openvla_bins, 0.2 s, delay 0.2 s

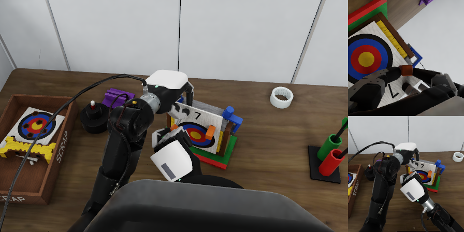R -4 44 810, -1 -61 79, -78 -50 -39, 16, tips -5 125 180, -4 159 176, -14 122 115, -33 124 111, -52 128 109. L 36 -15 817, 49 52 70, 35 -85 38, 4, tips 9 134 173, 7 155 172, 17 123 114, 36 124 110, 55 128 108. Camera 815, 0 -61 -79

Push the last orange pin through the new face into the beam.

128 128 128 128 128 128 0 128 128 128 128 128 128 128 128 128 128 128 128 128 128 128 128 128 128 128 128 128 0 128 128 128 128 128 128 128 128 128 128 128 128 128 128 128
